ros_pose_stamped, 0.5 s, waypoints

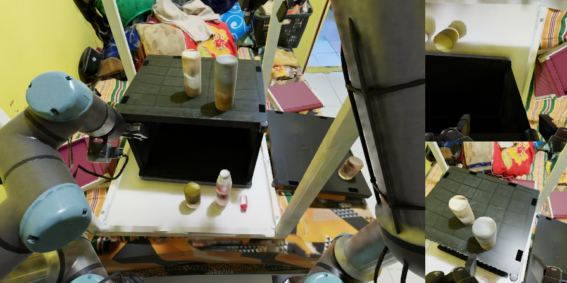R 481 -124 692, 41 13 -90, 27 -96 -2, 73. L 378 233 414, 47 4 -88, 1 100 5, 88. Camera -27 -7 907, 62 -1 -79, -1 -100 1
right_pose: {position: {x: 0.4813, y: -0.1239, z: 0.6918}, orientation: {x: -0.967, y: -0.130, z: -0.217, w: 0.037}}
right_gripper: {position: 0.0726}
left_pose: {position: {x: 0.3784, y: 0.2329, z: 0.4141}, orientation: {x: 0.009, y: 0.970, z: 0.022, w: 0.242}}
left_gripper: {position: 0.0876}

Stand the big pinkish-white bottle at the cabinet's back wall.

right_pose: {position: {x: 0.3893, y: -0.2409, z: 0.7513}, orientation: {x: -0.973, y: -0.012, z: -0.229, w: -0.007}}
